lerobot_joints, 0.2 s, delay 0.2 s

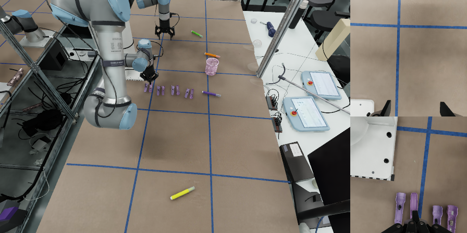R joints 7 -78 120 -87 95 -11, 185 -195 49, 0 0 -100, 100 8 0, 1. L joints -18 -108 -125 -82 -102 -167, 256 198 132, 0 0 -100, 100 -2 0, 88. Camera 419 -1125 1005, -3 56 -83, 100 7 1
{"right_j1.pos": 7.1, "right_j2.pos": -78.0, "right_j3.pos": 119.5, "right_j4.pos": -87.1, "right_j5.pos": 94.6, "right_j6.pos": -10.6, "right_grip.pos": 1, "left_j1.pos": -18.1, "left_j2.pos": -108.0, "left_j3.pos": -124.9, "left_j4.pos": -81.9, "left_j5.pos": -102.1, "left_j6.pos": -167.0, "left_grip.pos": 100}

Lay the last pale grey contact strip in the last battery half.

{"right_j1.pos": 6.6, "right_j2.pos": -75.8, "right_j3.pos": 115.1, "right_j4.pos": -84.9, "right_j5.pos": 94.2, "right_j6.pos": -10.2, "right_grip.pos": 0, "left_j1.pos": -18.1, "left_j2.pos": -108.0, "left_j3.pos": -124.9, "left_j4.pos": -81.9, "left_j5.pos": -102.1, "left_j6.pos": -167.0, "left_grip.pos": 100}
